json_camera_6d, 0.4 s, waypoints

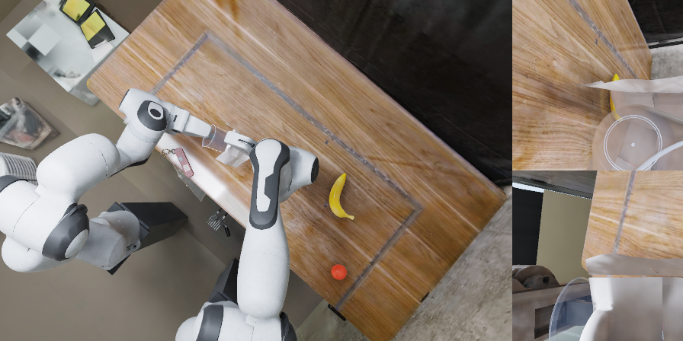R -71 -85 1185, -81 -30 50, 45 24 86, 9. L -148 -109 1252, 81 34 48, 47 11 -88, 4. Camera 1456, 0 -8 -100
{"right": {"position": [-0.071, -0.085, 1.185], "rotation": [0.377, -0.924, 0.059, 0.448, 0.237, 0.862], "gripper": 0.009}, "left": {"position": [-0.148, -0.109, 1.252], "rotation": [0.352, -0.933, 0.074, 0.471, 0.108, -0.875], "gripper": 0.004}}

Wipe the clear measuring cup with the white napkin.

{"right": {"position": [-0.102, -0.098, 1.163], "rotation": [0.350, -0.934, 0.075, 0.452, 0.238, 0.860], "gripper": 0.000}, "left": {"position": [-0.148, -0.109, 1.253], "rotation": [0.353, -0.933, 0.074, 0.471, 0.108, -0.876], "gripper": 0.000}}
